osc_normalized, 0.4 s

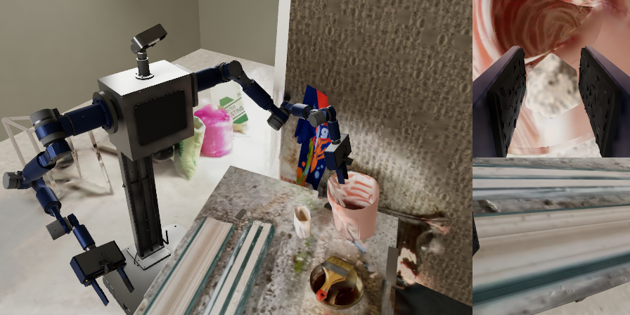R 436 -396 169, 91 0 -42, 12 -96 25, 86. L 582 575 235, 28 11 -95, 26 -96 -4, 30. Base. Head 25 50. Camera 1334 -672 1290, -62 54 -56, 66 75 0

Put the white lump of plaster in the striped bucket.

[0.000, 0.000, 0.000, 0.000, 0.000, 0.000, -1.00, 0.140, 0.130, -0.202, 0.004, -0.002, 0.008, 0.44, 0.000, 0.000, 0.000, 0.000, 0.000]
